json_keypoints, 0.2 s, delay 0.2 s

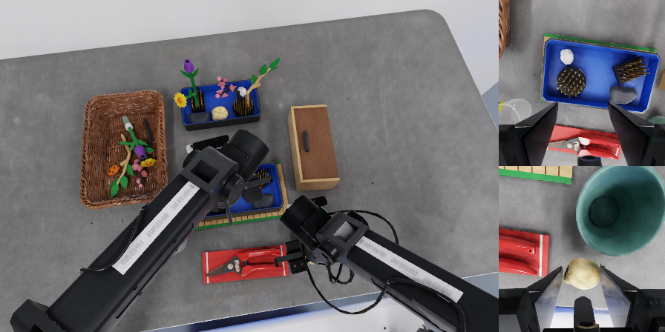R 210 -142 39, 0 0 -100, 11 -99 1, 43. L 341 24 111, 18 2 -98, 14 -99 1, 63. Camera 161 0 743, 36 -5 -93, -13 -99 0
{"right": {"points": [209.8, -141.5, 158.8, 206.7, -110.6, 38.7, 213.8, -173.6, 39.0]}, "left": {"points": [319.7, 21.9, 229.2, 346.5, -17.0, 111.4, 335.0, 64.7, 110.7]}}

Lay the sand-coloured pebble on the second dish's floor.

{"right": {"points": [208.9, -141.7, 173.4, 208.1, -132.6, 53.3, 210.3, -152.4, 53.5]}, "left": {"points": [319.7, 22.0, 229.1, 346.4, -16.5, 111.4, 335.1, 64.2, 110.7]}}
